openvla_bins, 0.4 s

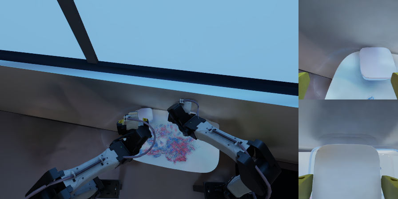R 172 84 871, 10 -17 98, 99 15 -7, 79. L -80 108 800, -7 -52 85, 100 -7 4, 93. Camera 898, -1 -46 -89

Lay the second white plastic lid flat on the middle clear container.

112 128 140 129 126 125 206 128 128 128 128 128 128 255
